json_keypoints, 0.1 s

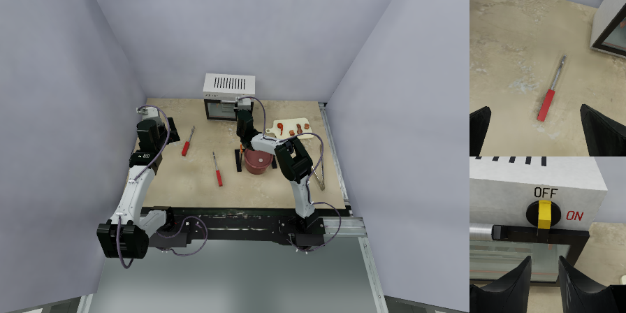R 549 -37 184, 100 -4 -5, -4 -99 10, 25. L 345 310 256, 91 10 -40, 16 -98 11, 88. Camera -156 20 979, 47 -1 -88, 1 -100 2
{"right": {"points": [428.9, -32.1, 190.5, 549.5, -14.9, 182.3, 547.8, -59.6, 186.6]}, "left": {"points": [235.6, 298.1, 303.3, 353.6, 257.5, 261.6, 336.6, 363.3, 249.8]}}

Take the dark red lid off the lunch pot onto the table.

{"right": {"points": [383.7, -39.3, 215.7, 503.7, -20.8, 201.7, 502.4, -66.4, 205.3]}, "left": {"points": [235.7, 298.1, 303.4, 353.6, 257.5, 261.8, 336.7, 363.3, 250.0]}}
